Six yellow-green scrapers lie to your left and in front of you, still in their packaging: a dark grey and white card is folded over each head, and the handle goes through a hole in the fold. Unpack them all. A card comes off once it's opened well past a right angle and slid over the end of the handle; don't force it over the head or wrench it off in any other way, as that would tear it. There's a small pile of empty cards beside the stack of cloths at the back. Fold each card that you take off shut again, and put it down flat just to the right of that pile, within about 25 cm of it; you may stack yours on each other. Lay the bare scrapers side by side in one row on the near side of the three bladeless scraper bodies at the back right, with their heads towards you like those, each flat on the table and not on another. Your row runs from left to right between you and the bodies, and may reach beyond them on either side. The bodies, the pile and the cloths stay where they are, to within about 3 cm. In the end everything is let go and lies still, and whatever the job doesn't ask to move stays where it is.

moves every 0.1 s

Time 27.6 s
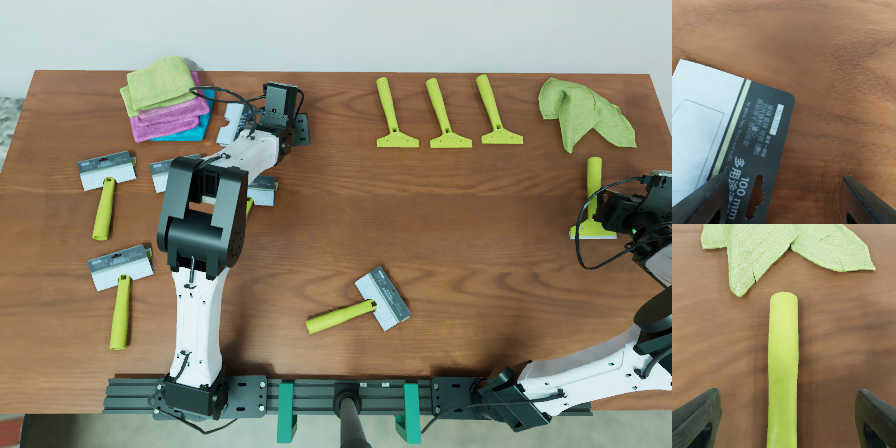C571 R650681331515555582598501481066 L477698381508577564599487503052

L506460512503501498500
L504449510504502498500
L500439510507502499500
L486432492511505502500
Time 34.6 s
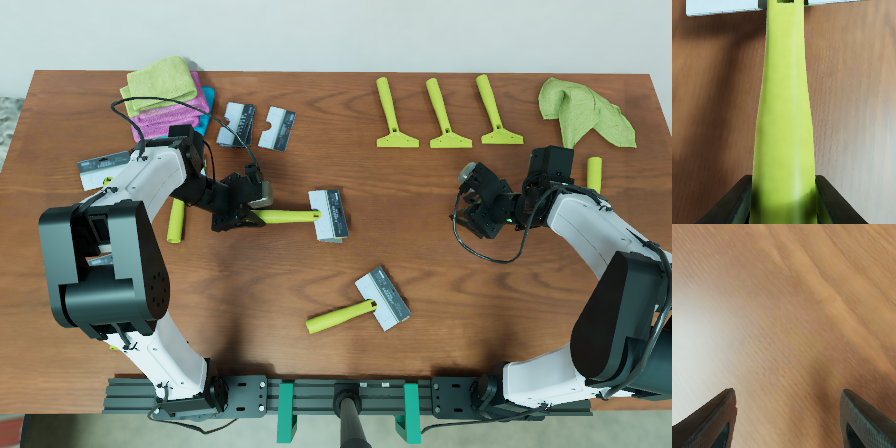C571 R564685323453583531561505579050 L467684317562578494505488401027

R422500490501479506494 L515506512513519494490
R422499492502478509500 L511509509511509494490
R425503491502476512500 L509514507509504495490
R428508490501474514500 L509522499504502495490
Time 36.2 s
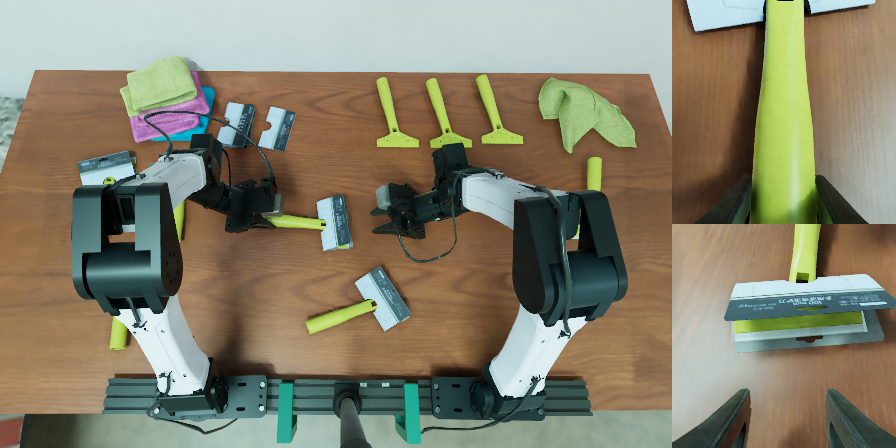C571 R523691318419558494495503600037 L470696320561579495495498400027

R501498505 L499501497
R501499503 L498500499
L498501499
L498501499
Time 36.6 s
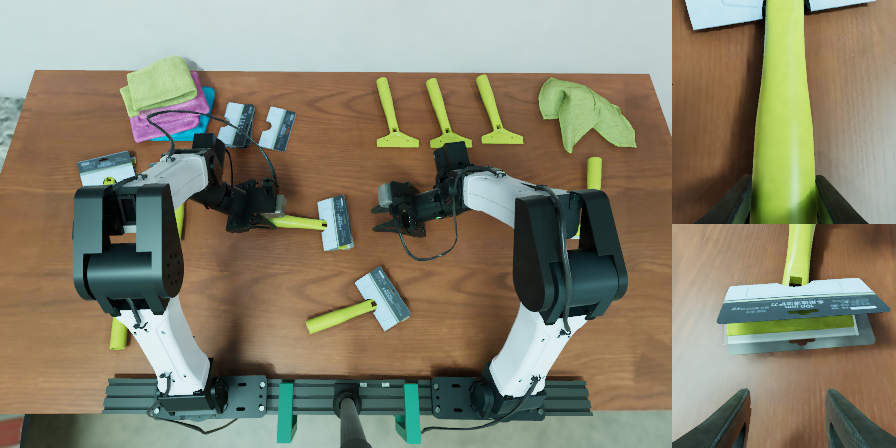C571 R523690318418557495495502600037 L470696320560580495494498400027

L498501499
L498501499
L498501499
L498501499
L498501500
hold
R488510502500500503500 L498501500501500503490
R477520503500500505500 L498501500501500505490
R470522498497501503500 L498501500501500506490
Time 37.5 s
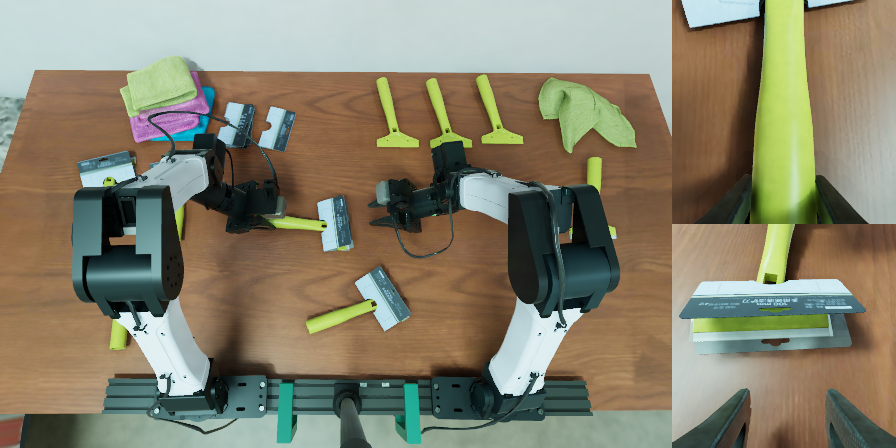C571 R521693323416555499496495600037 L470696319558581495493499400027

R465518486492500501500 L498502501500500507490
R463509482491500500500 L498503501500500506490
R464505483491501499500 L498503501500499506490
R469503485491502498500 L498503501500499505490
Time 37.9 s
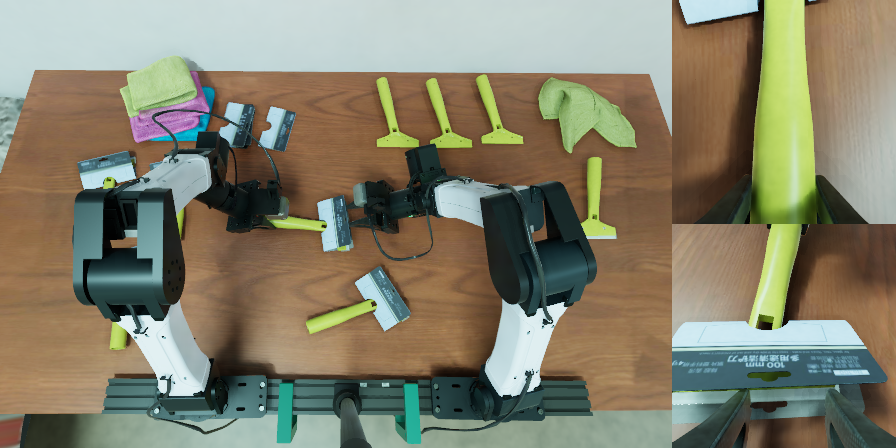C571 R509694322415552497494495600037 L470696319554584495492499400027

R474503486491502497500 L498503501499499503490
R478496489493503496500 L499502501
R479488492495503496500 L499502501
R479484495498505494500
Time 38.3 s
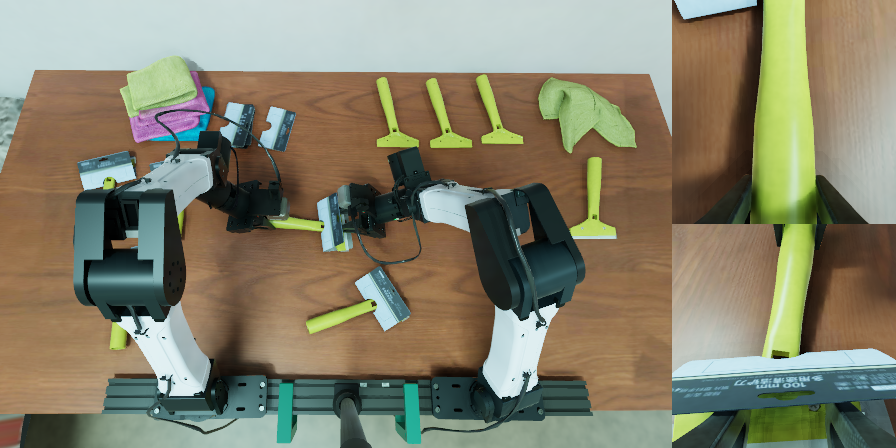C571 R503694319416554494495503600037 L470696319552585495492499400027

R478479498500507493500
R480484501502508493508 L500503501499498495490
R484493502502508493508 L501504501499498489490
R498509500501506495511 L502505500498499488490
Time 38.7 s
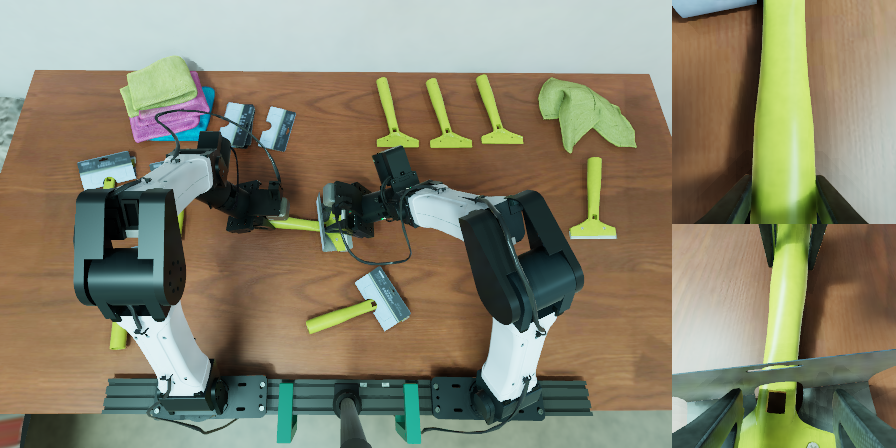C571 R497692320419558498500502600046 L469697319553584495492499400027

R509520498500505497508 L504504500498499486490
R505521495499506498500 L504502501499499489490
R498523492497507497500 L504500502500500491490
R486519493495506496500 L504499502500500492490
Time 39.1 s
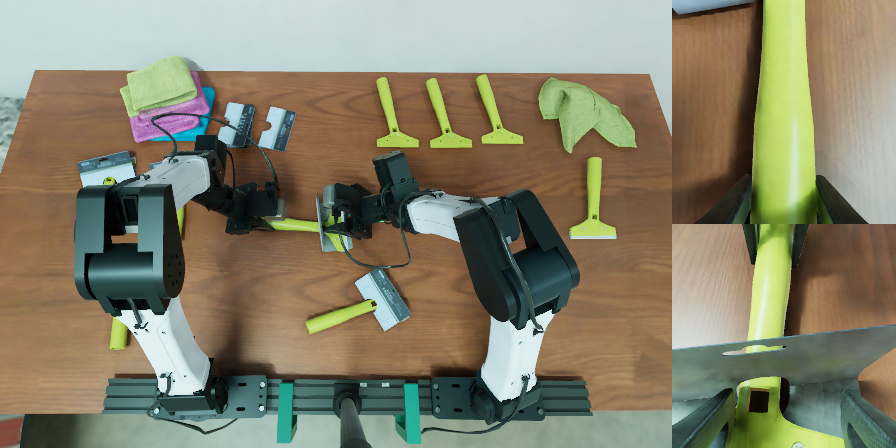C571 R497695321418557504504498600052 L469698319557582494492498400027

R476516493495504496500 L504499502500499492490
R474512492496502496500 L504499502500499492490
R477507496498502497500 L504498502500499493490
R488504500499503497500 L504498502500499494490
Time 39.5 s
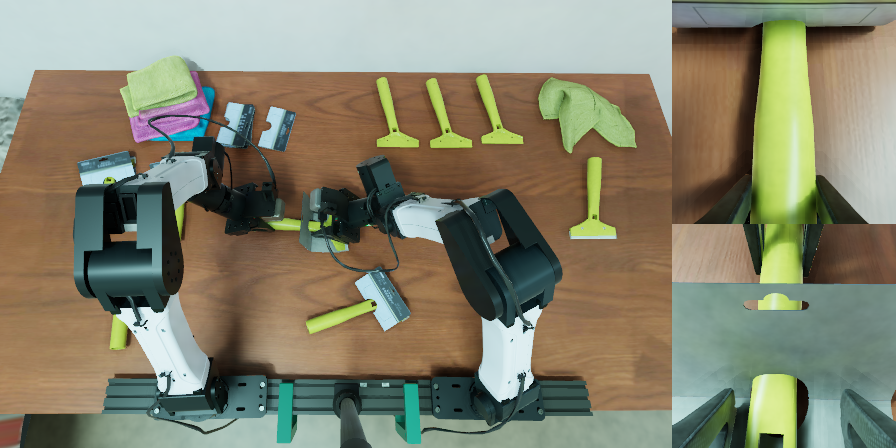C571 R491697319419559502504502600052 L469698319560580494493498400027

R492504500499503497500 L504498502500500496490
R495504500500503498460 L504498502
R495505499500502498460 L504497502
R497506500501502497468 L504497502
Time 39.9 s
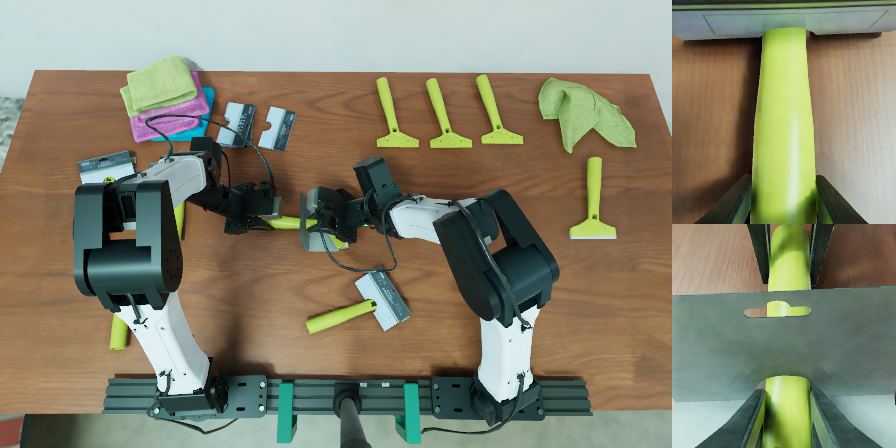C571 R490697319419558501504504600023 L469698320561579495494498400027

R499506502501503496478 L504498499
R499505501501502497478 L503498499
R499505501501502497478 L503497499
R499505501501502497490 L501484504502500499519
R499505501501502497490 L499470509505499499519
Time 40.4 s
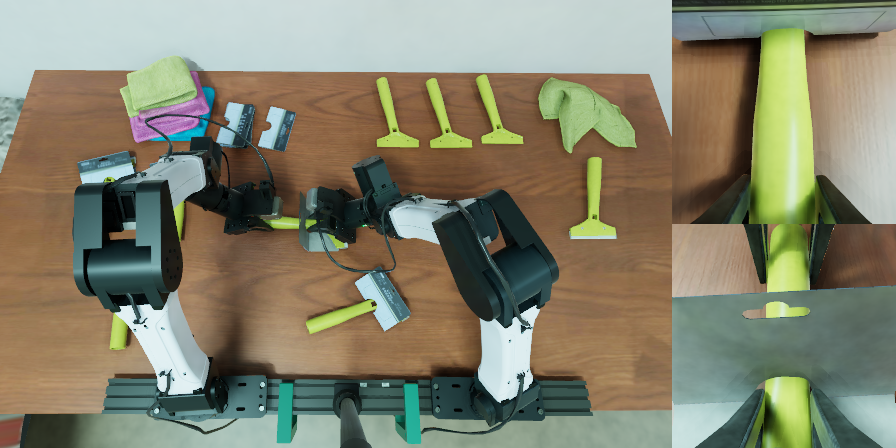C571 R489697319419558502505503600023 L469698319561579493494496400037

R500503501502502497490 L494456509504492500515
R502502500 L488444515506485502500
R503502500 L491445512501464505500
R504502500 L493457509496445508500
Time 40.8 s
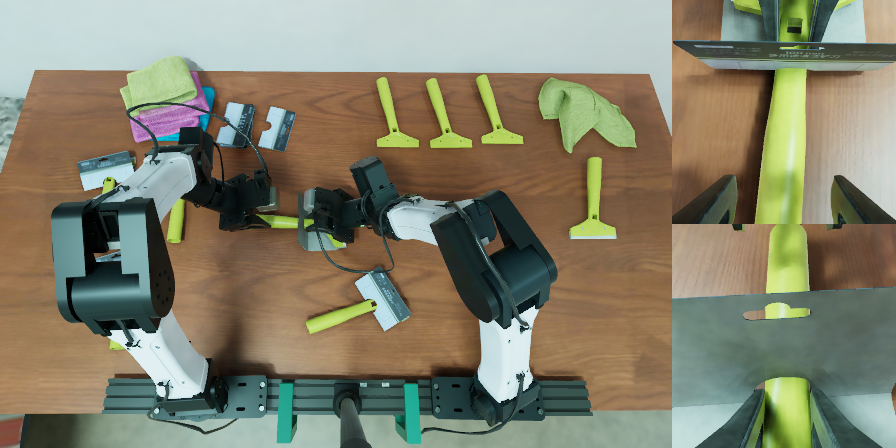C571 R488697319419559503505501600023 L468687320560580505510499400045

R504502500 L496473497488434503500
R504502500 L498485489483429498500
R504502500 L500489487484429491500
R504502500 L500489487486428488500
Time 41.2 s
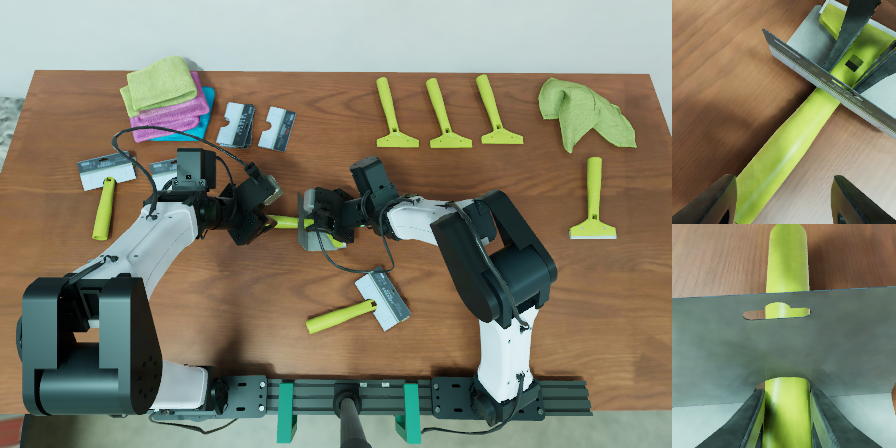C571 R488697319419559503505501600023 L469683317549582532565490425045

R503502500 L500487486490430483500
R503501500 L500486486494432480500
R503502500 L500487484496440479500
R503501500 L500488484498448480500
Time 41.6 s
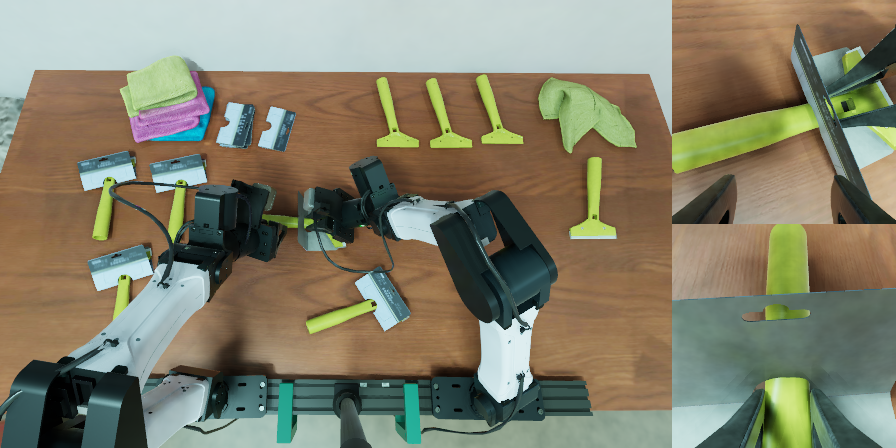C571 R488697319420559504505501600023 L473681311538577551592474471045

R503501500 L497490490500463486500
R503501500 L494491496501476492500
R502501499 L492491502503485496500
R502502498 L493491503504490498500
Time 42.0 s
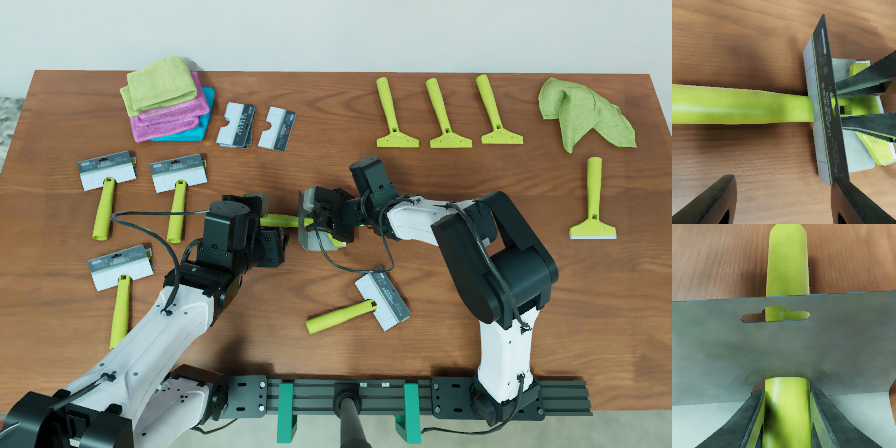C571 R489697320420560504506501600023 L474681308533576556594467491045

R502502498 L494491503505493498500
R501502498 L495490504505494499500
R501502498 L496490504505494499500
R501501498 L495489505505494499500
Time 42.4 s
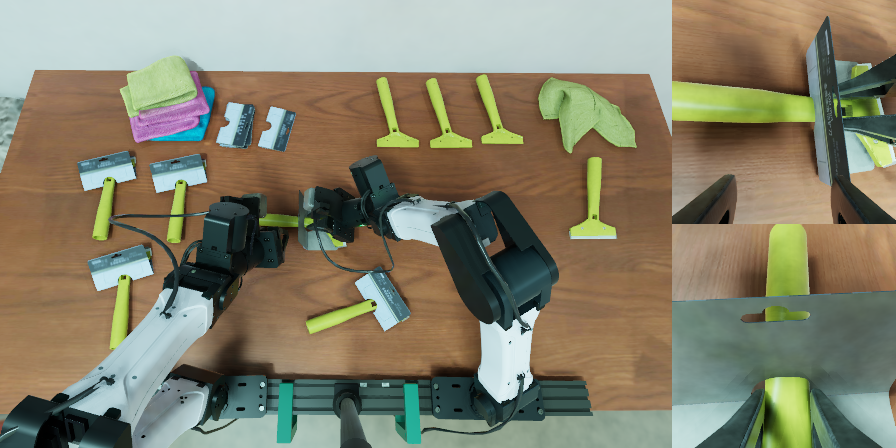C571 R489697320420560505506500600022 L473680308532575557594466492045

R500501498 L496492504504496499500
R500501497 L497496502502497500500
R500501498
R500501498
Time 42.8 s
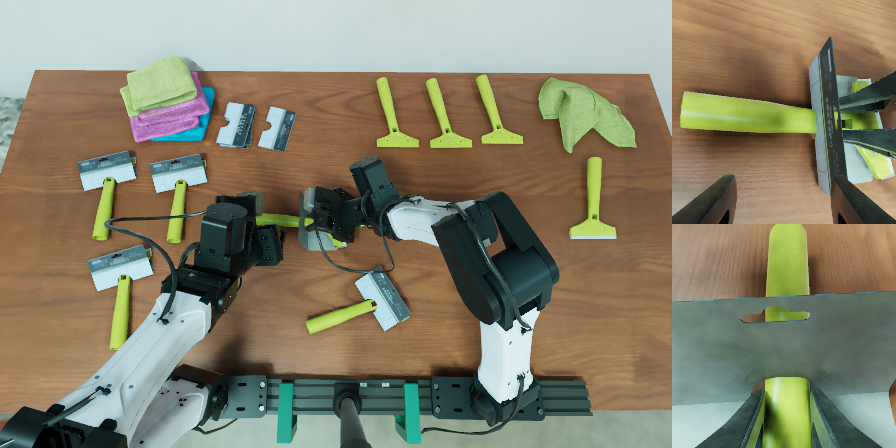C571 R489697320420560505506500600022 L472679309530574560594466495045

R500501498
R500501498
R500501498
R500501498 L516507501500500499500
R500501498 L530514502500500498500
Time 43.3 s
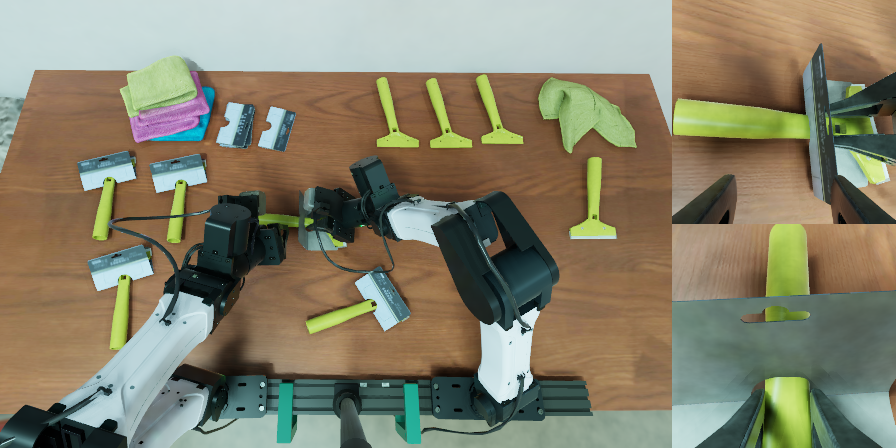C571 R489697320420560505506500600022 L476678310532571562593465492045

R500501498 L532527501498499497506
R500501498 L523538499495496498506
R500501498 L510537499495495499500
R500501498 L503532499495495500500
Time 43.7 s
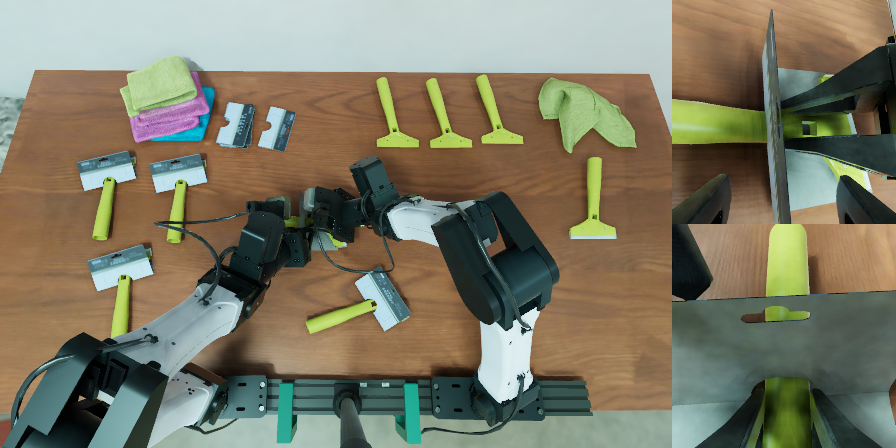C571 R489697320420560505506500600022 L485686311534570563592462492050

R500501498 L498520499496496501500
L497513498496498501500
L498507499
L498506499
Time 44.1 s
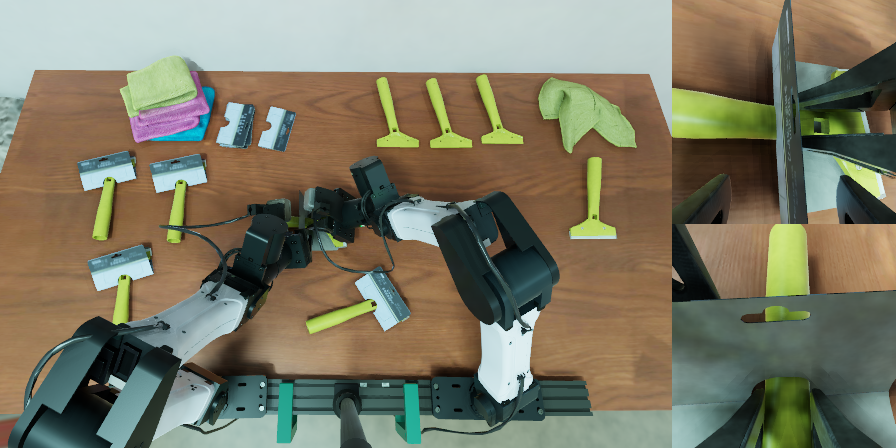C571 R489697320420560505506501600022 L485689310533571562592462495050

L498506503498499501490
L498505508498499501490
L498503509498499501485
L501498510500500500490
